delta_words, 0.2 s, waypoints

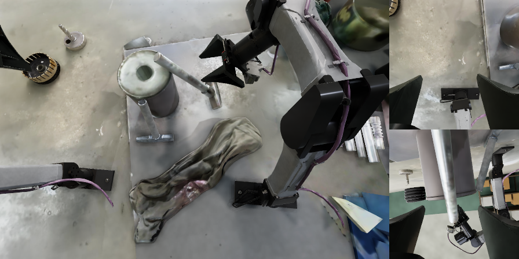R 18 427 289, -71 69 -15, 6 -15 -99, 85. L -459 326 241, 3 90 44, 100 0 -6, 87. Camera 630, -3 97 23, 100 3 0

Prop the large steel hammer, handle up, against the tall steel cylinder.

R right 19 up 9 away 2 tipaway 1 cw 1 tipleft 1 open 1 L right 0 tipaway 0
